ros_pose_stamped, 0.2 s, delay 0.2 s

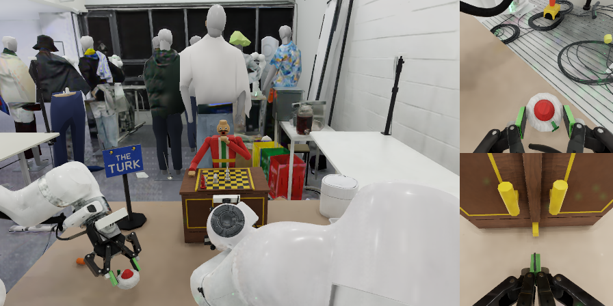R 445 -4 69, 72 3 -69, 4 -100 -1, 1. L 307 254 71, -48 -54 -69, -75 67 -1, 56. Camera -309 -22 623, 94 0 -33, 0 -100 -1
right_pose: {position: {x: 0.4446, y: -0.0040, z: 0.0694}, orientation: {x: -0.919, y: -0.015, z: -0.394, w: 0.010}}
right_gripper: {position: 0.0006}
left_pose: {position: {x: 0.3069, y: 0.2540, z: 0.0708}, orientation: {x: 0.374, y: -0.840, z: 0.165, w: 0.357}}
left_gripper: {position: 0.0561}

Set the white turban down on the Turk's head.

right_pose: {position: {x: 0.4446, y: -0.0040, z: 0.0695}, orientation: {x: -0.919, y: -0.015, z: -0.394, w: 0.009}}
right_gripper: {position: 0.0009}
left_pose: {position: {x: 0.3055, y: 0.2558, z: 0.0782}, orientation: {x: 0.374, y: -0.841, z: 0.161, w: 0.356}}
left_gripper: {position: 0.0154}
